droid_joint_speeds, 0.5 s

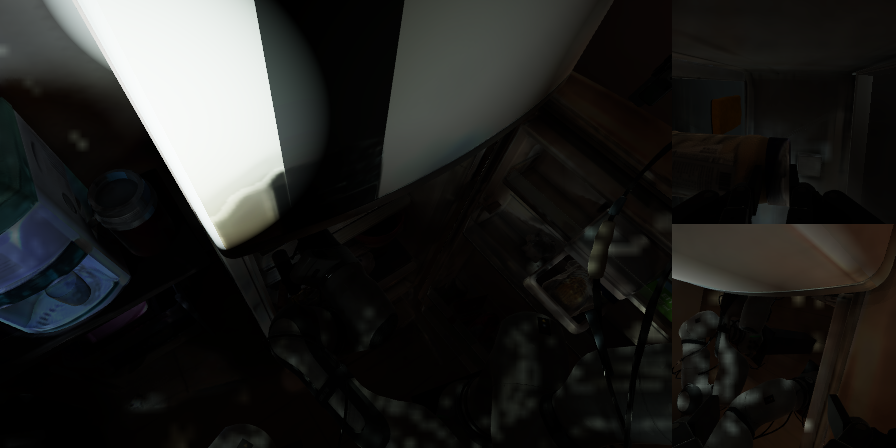R joints 58 -28 -81 -67 12 40 -38, 276 -456 499, -14 64 -75, 42 -65 -63, 89. L joints 43 -84 -102 -154 -46 184 -144, 496 13 157, 95 25 -16, 15 7 99, 26. Camera 16 62 906, 46 -16 -87, -33 -95 0

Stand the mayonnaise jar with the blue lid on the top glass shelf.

[0.00, 0.00, 0.00, 0.00, 0.00, 0.00, 0.00, 0.00, 0.00, 0.00, 0.00, 0.00, -0.01, 0.00, 0.01, 1.00]
